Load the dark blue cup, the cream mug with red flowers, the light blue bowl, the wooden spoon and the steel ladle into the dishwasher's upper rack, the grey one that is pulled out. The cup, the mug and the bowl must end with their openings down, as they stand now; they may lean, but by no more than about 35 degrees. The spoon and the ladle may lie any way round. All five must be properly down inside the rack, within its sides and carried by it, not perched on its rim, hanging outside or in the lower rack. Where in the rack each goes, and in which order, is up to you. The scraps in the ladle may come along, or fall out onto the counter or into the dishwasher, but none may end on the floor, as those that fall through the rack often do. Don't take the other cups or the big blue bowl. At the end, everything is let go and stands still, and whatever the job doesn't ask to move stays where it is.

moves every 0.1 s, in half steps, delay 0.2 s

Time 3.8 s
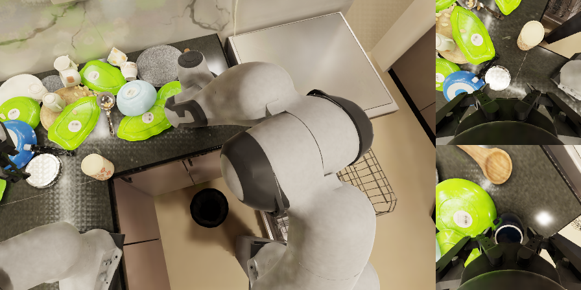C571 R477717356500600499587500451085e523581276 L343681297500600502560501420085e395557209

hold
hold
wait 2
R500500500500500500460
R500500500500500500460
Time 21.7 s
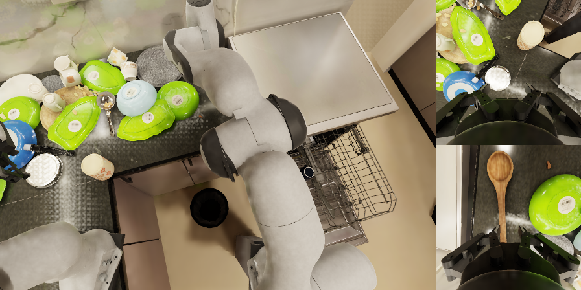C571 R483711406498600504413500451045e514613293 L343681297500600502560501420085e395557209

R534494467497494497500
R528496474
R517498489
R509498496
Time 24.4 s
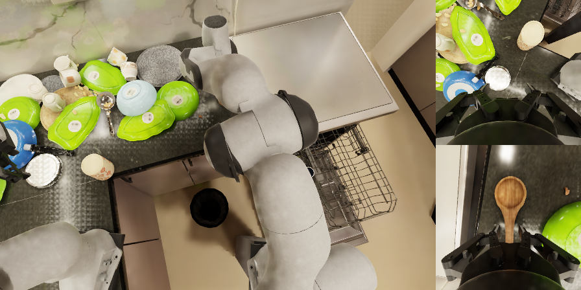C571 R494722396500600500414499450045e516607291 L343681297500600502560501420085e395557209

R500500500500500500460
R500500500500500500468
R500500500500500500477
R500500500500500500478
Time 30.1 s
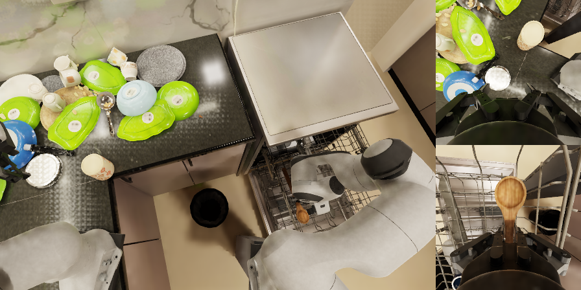C571 R592801283486599496405485474022e604637275 L343681297500600502560501420085e395557209

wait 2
R501504497
R499508498
R500514500
R501518502
R503518501
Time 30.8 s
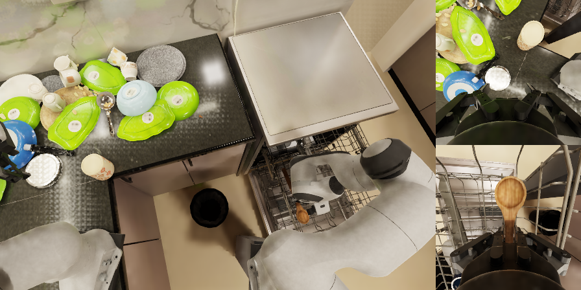C571 R592801283486599496405485473022e604638275 L343681297500600502560501420085e395557209

R500516500
R500516500
R500516500
R500518500
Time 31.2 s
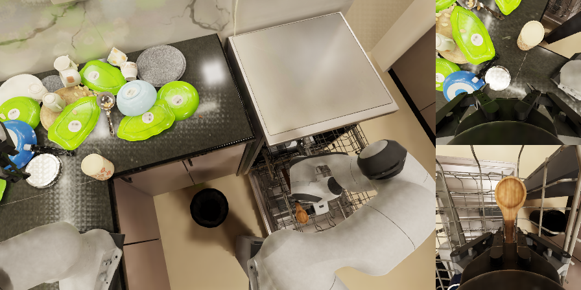C571 R592804283486599496405485473022e604640275 L343681297500600502560501420085e395557209

R500500500
hold
R500498500
hold
R500498500500500500516
R499498498500500500516
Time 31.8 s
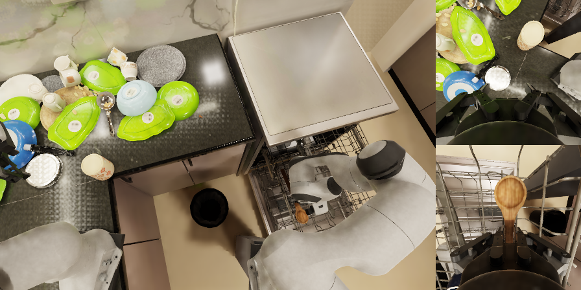C571 R592804283486599496405485473022e604641275 L343681297500600502560501420085e395557209

R499500498500500500516
R500500500500500500508
hold
hold
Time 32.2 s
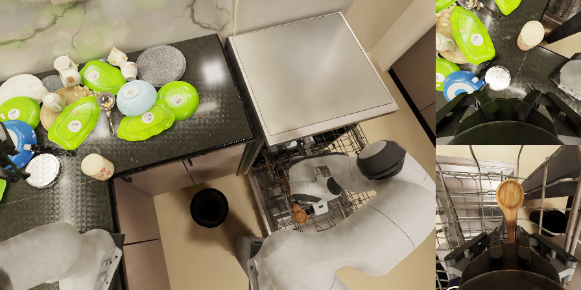C571 R592804282486599496405485473038e604640275 L343681297500600502560501420085e395557209

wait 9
R502480499
R504460500
R507430501
R503418503
R503400501
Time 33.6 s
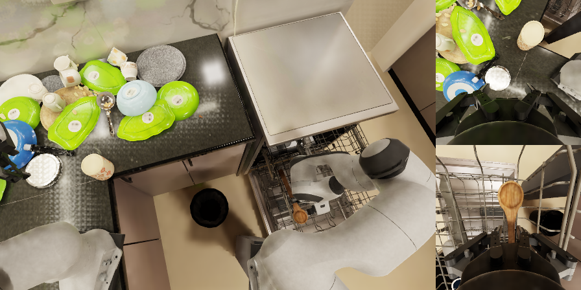C571 R593799283486599496405486473038e603635275 L343681297500600502560501420085e395557209

R503386501
R509370516500494500504
R514366529500490500500
R521372552500484500513
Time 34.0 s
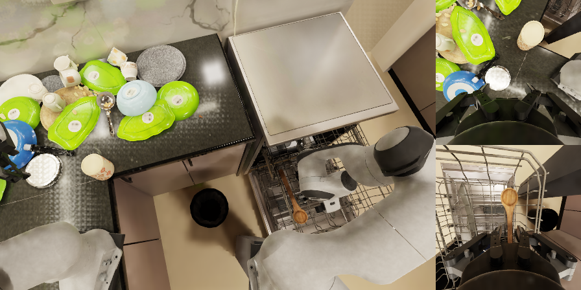C571 R595775285486599496405486472040e595611275 L343681297500600502560501420085e395557209

R524378564500480500510
R530384570502478499516
R532386565502478499509
R528388564502476499516
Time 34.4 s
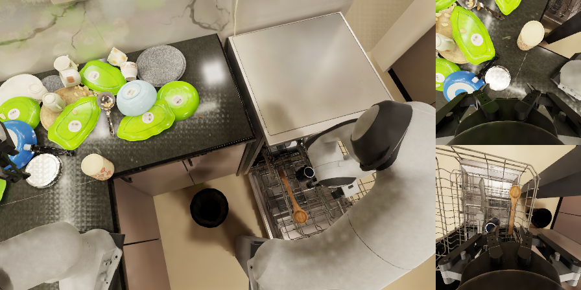C571 R599752297487599497409487460054e576588276 L343681297500600502560501420085e395557209

R518386572500476500510
R490392582502474499515
R469396584502470499508
R435416580502470499510
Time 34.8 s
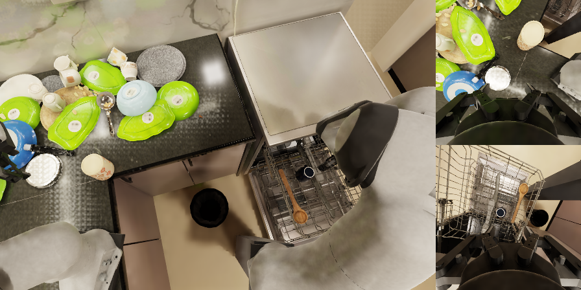C571 R604729313489599497418489444073e562574268 L343681297500600502560501420085e395557209

R415432577501470497500
R392458569501472497500
R382472560503476497500
R376482552502478499500
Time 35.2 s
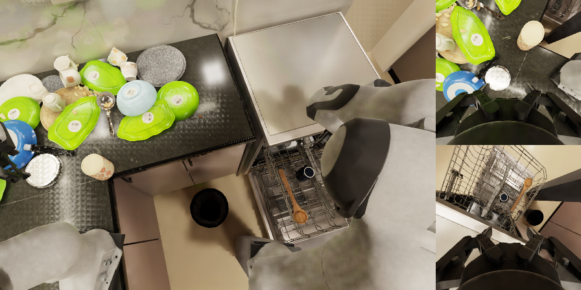C571 R589712330490599497433491426084e553567261 L343681297500600502560501420085e395557209

R375484548504478499500
R369484540502476499500
R368486532501476497500
R366484520501476497500
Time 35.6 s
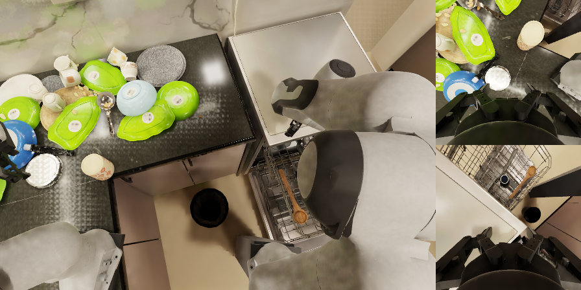C571 R562708342491600497448493415084e546566260 L343681297500600502560501420085e395557209

R365484513503476497500
R364484499504478499500
R363486493502478499500
R366486478502476499500
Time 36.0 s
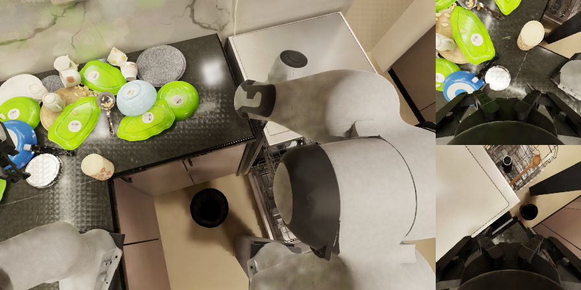C571 R533705346493600497464495407084e538565259 L343681297500600502560501420085e395557209

R368486473501476497500
R369484464501478497500
R369486458501478497500
R371486457501478497500
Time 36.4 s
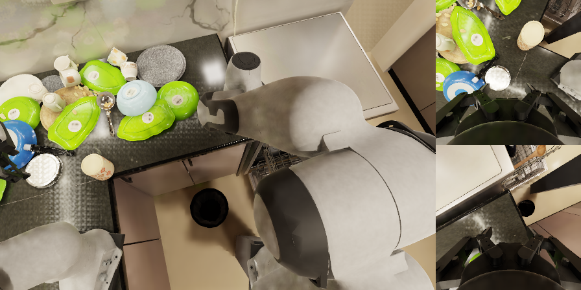C571 R501702340495600497484496401084e531564256 L343681297500600502560501420085e395557209

R371486457501478497500
R371486459501476497500
R370488460502476499500
R370490462502478499500
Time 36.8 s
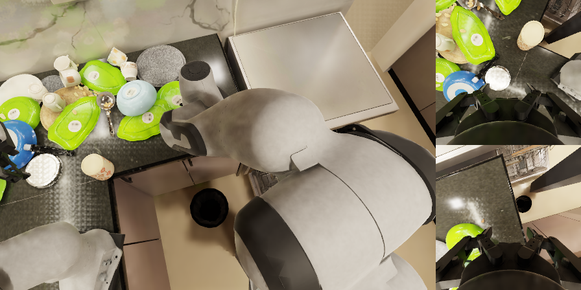C571 R473698331497600498502498400084e524565253 L343681297500600502560501420085e395557209

R370488462501478497500
R368488462501478497500
R366488461501478497500
R368490462501478497500
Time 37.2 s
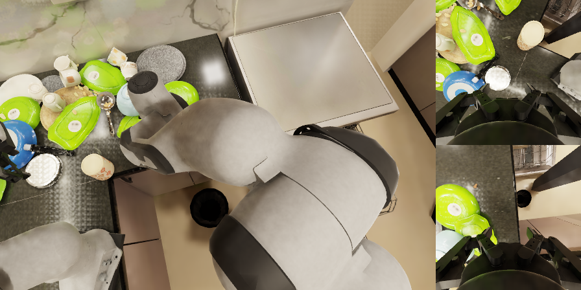C571 R448696323497600498517499401084e517567253 L343681297500600502560501420085e395557209

R370488462501478497500
R368490462501478497500
R368494462501480497500
R380506469501486497500
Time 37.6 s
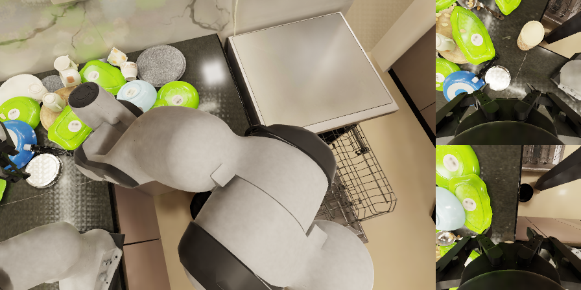C571 R420693314499600499534499406084e507573255 L343681297500600502560501420085e395557209

R391514471501492497500
R416520478
R428520482500498500500
R451516490
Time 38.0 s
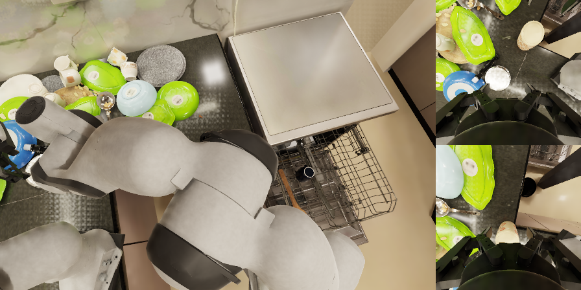C571 R397695306500600499542499409084e495583258 L343681297500600502560501420085e395557209

R463514493
R481506497
R493502499
hold
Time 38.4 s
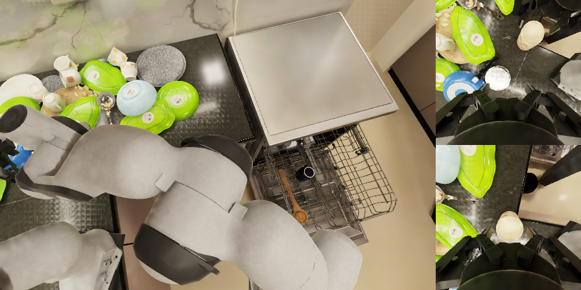C571 R386698303500600499543499410084e488590258 L343681297500600502560501420085e395557209

R503500503
hold
hold
R499510496
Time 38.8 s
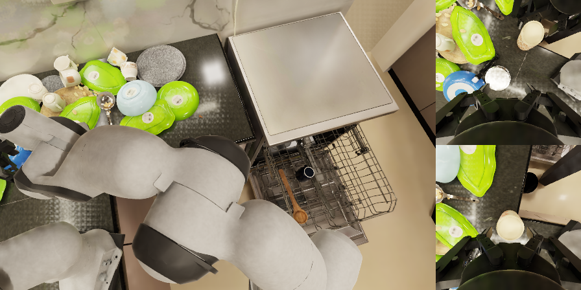C571 R386698304500600499543499410084e488591258 L343681297500600502560501420085e395557209

R496522495
R493532494
R495536498
R496532501
R497532503
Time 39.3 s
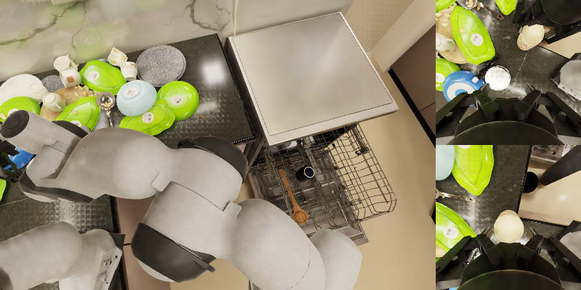C571 R386703302500600499543499410084e487592259 L343681297500600502560501420085e395557209

R496532501
R496530501
R496516501
R497504503
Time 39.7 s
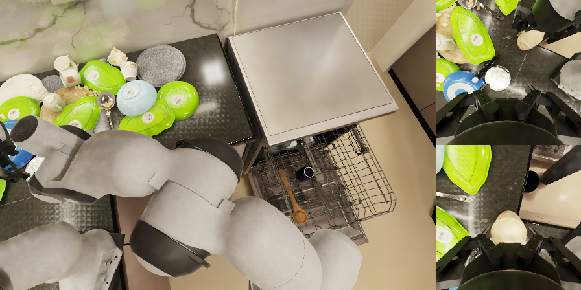C571 R386710302500600499543499410084e485595260 L343681297500600502560501420085e395557209

R497498503
hold
hold
hold
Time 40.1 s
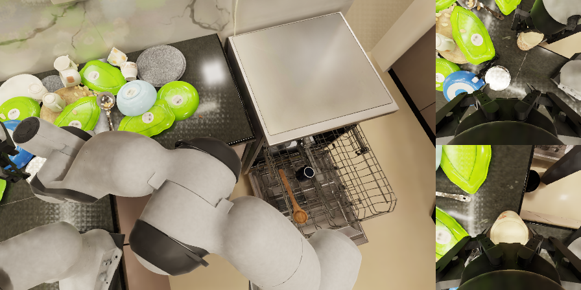C571 R386710303500600499543499410084e485596260 L343681297500600502560501420085e395557209

R500502500500500500460
R500502500500500500460
R500500500500500500460
R500502500500500500460
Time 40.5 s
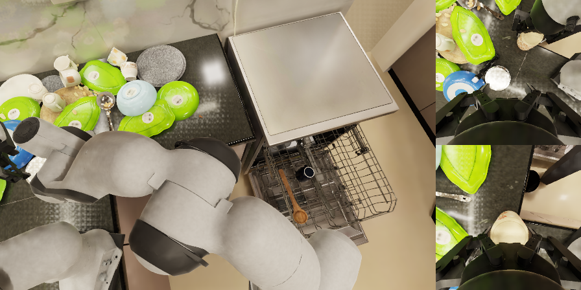C571 R386710303500600499543499410078e485596260 L343681297500600502560501420085e395557209

R500502500500500500460
R500502500500500500460
hold
hold
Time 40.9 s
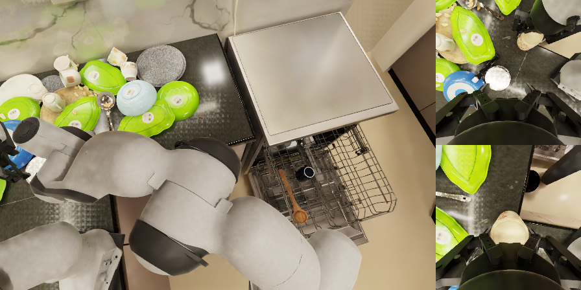C571 R385710303500600499543499410076e485595260 L343681297500600502560501420085e395557209

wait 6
R502480499
R502460499
R507424501
R511400500
R544400508
R574412518498502501490
R614452532498506501490
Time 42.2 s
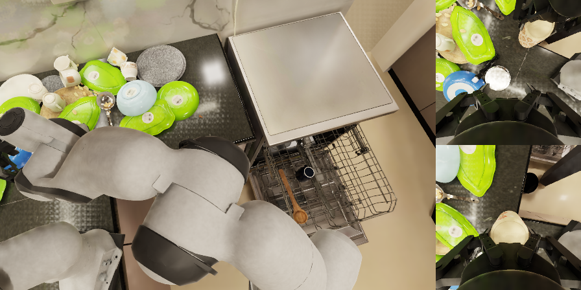C571 R387696304500600500543500410076e489589258 L343681297500600502560501420085e395557209

R631482536498506501490
R638506537499506503490
R634506539501506502490
R634496539501506502490
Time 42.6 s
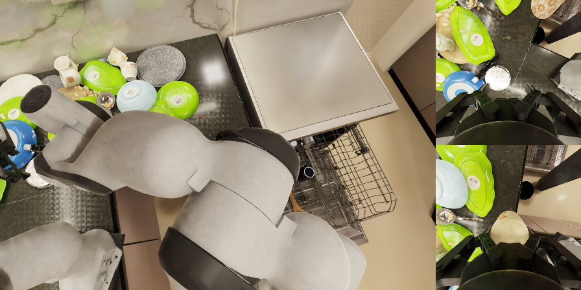C571 R410689311501600499539499408076e503576255 L343681297500600502560501420085e395557209

R635496536501506502490
R634500539499506503490
R635502541501506502490
R632500539501506502490
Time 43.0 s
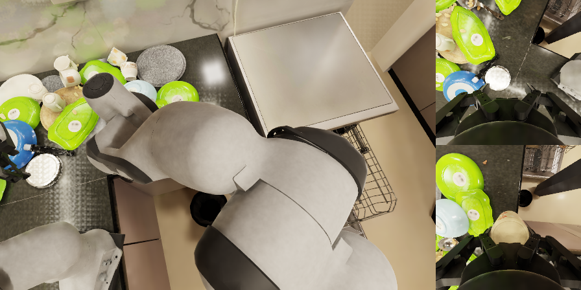C571 R438690320501600499534499406076e515567253 L343681297500600502560501420085e395557209

R632498538501506502490
R633500537499506503490
R631500542501506502490
R631502542501506502490
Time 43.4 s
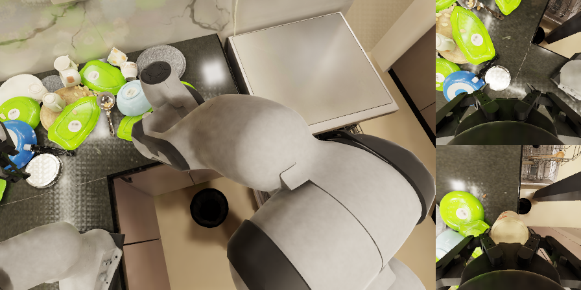C571 R467692329501600499529499404076e524563250 L343681297500600502560501420085e395557209

R632500538500506500490
R632500538501506502490
R632500539501506502490
R632502533501506502490
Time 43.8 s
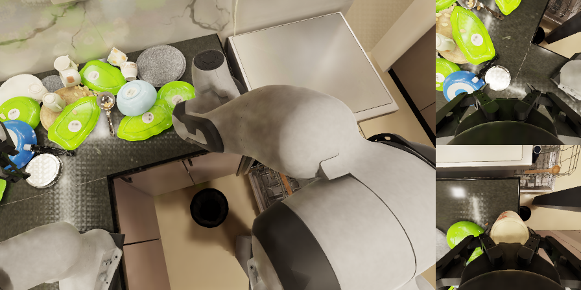C571 R498693339501600499523499403076e532562250 L343681297500600502560501420085e395557209

R632502529500506500490
R634502517501506502490
R636504510501506502490
R637502497501506502490
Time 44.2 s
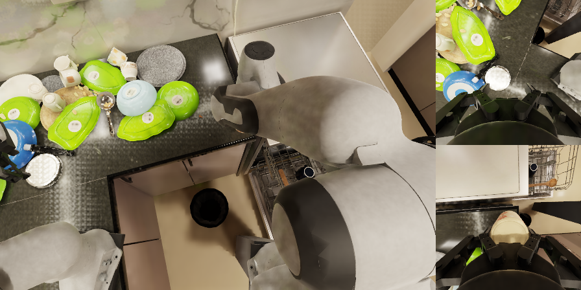C571 R524695345501600499519499402076e538562252 L343681297500600502560501420085e395557209

R636502489501506502490
R632502475501506502490
R634500468501506502490
R628500455501506502490
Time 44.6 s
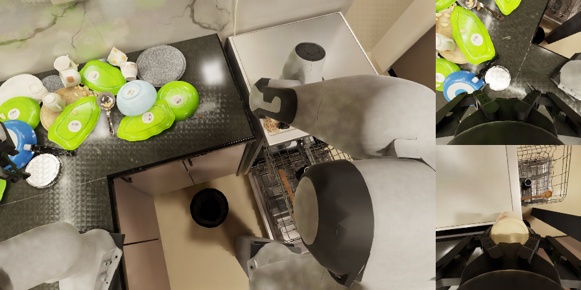C571 R553697344500600499514499401076e544562252 L343681297500600502560501420085e395557209

R625500452503506501490
R623506442503506501490
R622512438502506499490
R609530433501506502490
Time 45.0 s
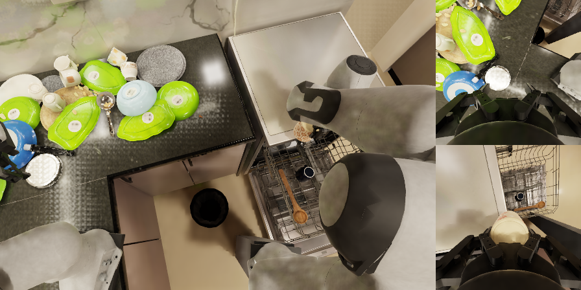C571 R585698333500600499508499400076e551561251 L343681297500600502560501420085e395557209

R601548429501506502490
R578578426501508502490
R564592424502508499490
R533606426502506499490
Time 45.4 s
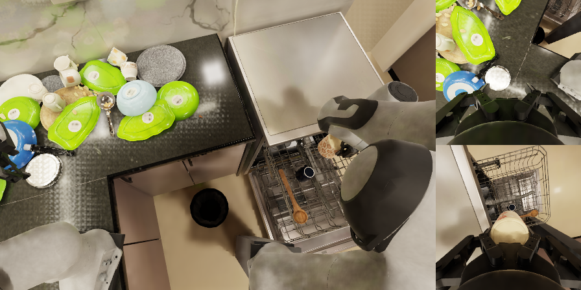C571 R604706320499600498503498400076e557563252 L343681297500600502560501420085e395557209

R519612430503506501490
R505618431503508501490
R504618434504508500490
R501620444504506499490
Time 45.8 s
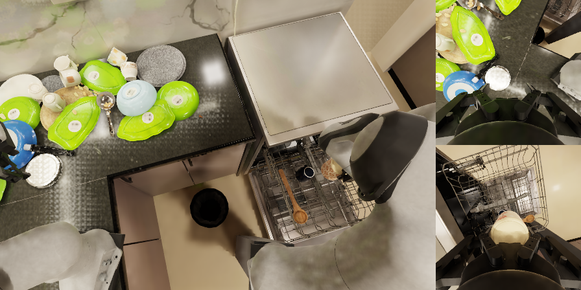C571 R612733301499600498496498400076e570575264 L343681297500600502560501420085e395557209

R501620450
R504622466502504499490
R504620479
R504614494
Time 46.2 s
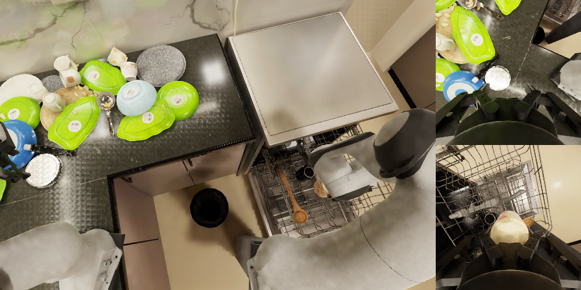C571 R612755290500600498493498400076e586591271 L343681297500600502560501420085e395557209

R503608501
R502588506
R505572507
R505548507
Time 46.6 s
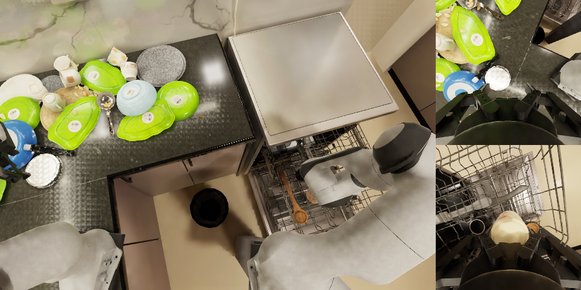C571 R611779287500600499493499400076e599614275 L343681297500600502560501420085e395557209

R504536505
R503514503
R503500503
R503492503
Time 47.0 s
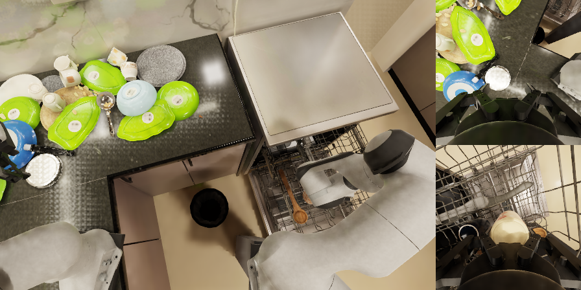C571 R612790288500600499493499400076e601625276 L343681297500600502560501420085e395557209

R503492503
R501492502
R501494502
hold
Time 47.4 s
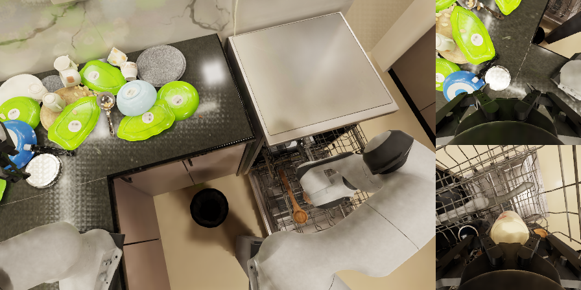C571 R612790288500600499492499400076e602626276 L343681297500600502560501420085e395557209

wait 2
R500506500
R500510500
R500516500
R501518502
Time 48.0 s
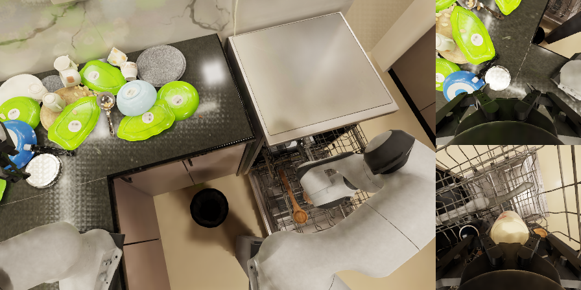C571 R612790288500600499492499400076e602625276 L343681297500600502560501420085e395557209

R501516502
R503514501
R502514499
R502516499
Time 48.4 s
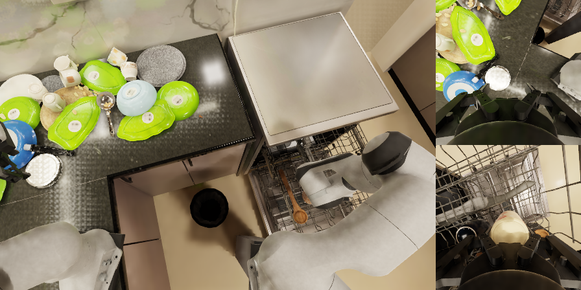C571 R612793288499600499492499400076e602628276 L343681297500600502560501420085e395557209

R500518500
R497518499
R495514498
R500500500
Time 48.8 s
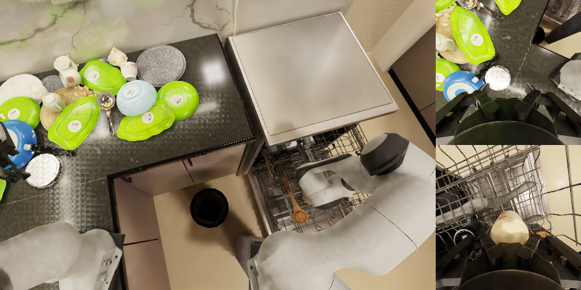C571 R613795288500600500492500400076e602630276 L343681297500600502560501420085e395557209

hold
hold
hold
hold
R500500500500500500514
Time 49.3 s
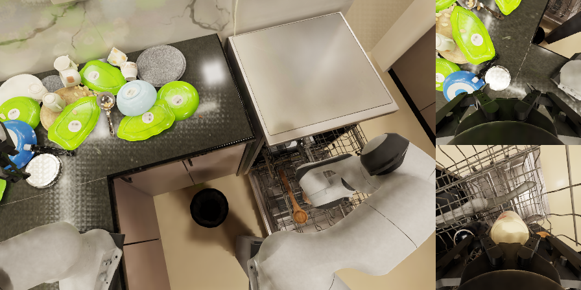C571 R613795288500600499492499400076e602630276 L343681297500600502560501420085e395557209

R500500500500500500509
R500500500500500500509
hold
hold
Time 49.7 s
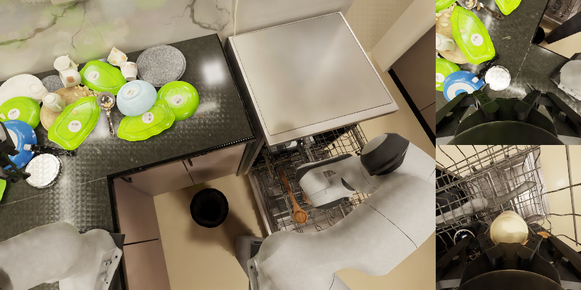C571 R613795288500600499492499400083e602630276 L343681297500600502560501420085e395557209

hold
hold
R500482500
R500462500
R500434500
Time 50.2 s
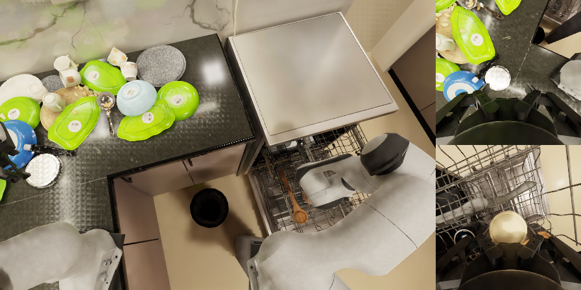C571 R613794288500600499492499400085e602627276 L343681297500600502560501420085e395557209

R497422499
R497404503500498500500
R497390508500494500500
R494378533500482500500
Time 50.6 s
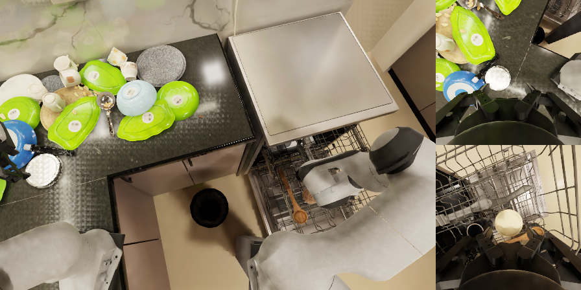C571 R613781289500600500493500400085e600616275 L343681297500600502560501420085e395557209

R494374554501472502500
R495378569503468501500
R498380564503466501500
R494382561502464499500
